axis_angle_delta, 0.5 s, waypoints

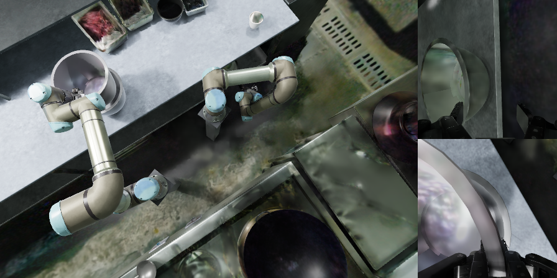R -523 -143 285, -13 16 -98, 62 -75 -21, 17. L -22 706 -373, -63 28 -73, 66 -30 -69, 72. Camera 225 -61 1348, -11 14 -98, 80 60 0

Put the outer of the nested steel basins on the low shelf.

right position: 0.0 0.0 6.1; rotation: 0.42 0.74 -0.52 0.3; gripper: 0.0
left position: 0.0 0.0 0.0; rotation: 0.71 -0.40 -0.58 0.1; gripper: 7.2
